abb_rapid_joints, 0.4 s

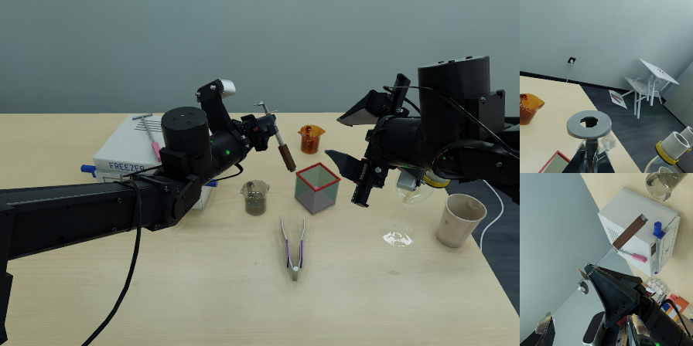R joints 27 80 78 -23 -5 127, 396 -87 306, 75 49 -45, -64 37 -67, 49. L joints -27 107 74 35 14 -31, 502 11 269, 77 -64 1, -54 -64 54, 7. Camera -34 30 605, 76 0 -65, -1 -100 0
T_ROB_R: MoveAbsJ [26.7,80.1,78.3,-23.0,-4.9,127.4], vmax, fine, tool0;
T_ROB_R: g_MoveTo 48.8;
T_ROB_L: MoveAbsJ [-27.4,106.8,73.7,35.3,13.7,-31.4], vmax, fine, tool0;
T_ROB_L: g_MoveTo 6.6;

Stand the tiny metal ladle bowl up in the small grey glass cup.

T_ROB_R: MoveAbsJ [26.2,82.4,94.1,-42.7,0.3,92.6], vmax, fine, tool0;
T_ROB_R: g_MoveTo 50.1;
T_ROB_L: MoveAbsJ [-28.7,120.1,103.5,-5.7,-4.3,-11.2], vmax, fine, tool0;
T_ROB_L: g_MoveTo 0.0;
